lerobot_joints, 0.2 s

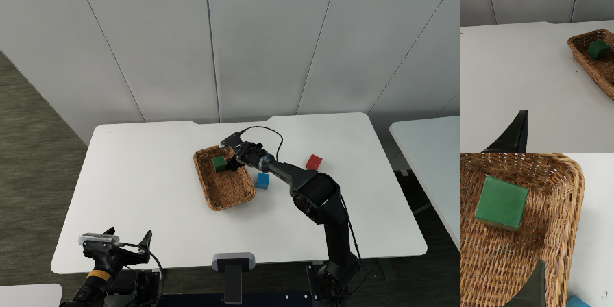R joints 38 120 -89 -27 41 21, 438 -53 132, 48 3 -88, 47 -86 22, 78. L joints -3 -2 -29 -7 63 4, 106 280 293, 86 -14 -49, -15 -99 2, 101. Camera -91 -4 980, 54 0 -84, -4 -100 -2
{"right_j1.pos": 38.0, "right_j2.pos": 119.5, "right_j3.pos": -89.0, "right_j4.pos": -26.8, "right_j5.pos": 41.2, "right_j6.pos": 21.1, "right_grip.pos": 76, "left_j1.pos": -2.5, "left_j2.pos": -1.6, "left_j3.pos": -28.9, "left_j4.pos": -6.9, "left_j5.pos": 62.9, "left_j6.pos": 4.0, "left_grip.pos": 100}

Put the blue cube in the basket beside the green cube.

{"right_j1.pos": 33.6, "right_j2.pos": 117.1, "right_j3.pos": -87.6, "right_j4.pos": -19.1, "right_j5.pos": 46.0, "right_j6.pos": 2.2, "right_grip.pos": 76, "left_j1.pos": -2.5, "left_j2.pos": -1.6, "left_j3.pos": -28.9, "left_j4.pos": -6.9, "left_j5.pos": 62.9, "left_j6.pos": 4.0, "left_grip.pos": 100}
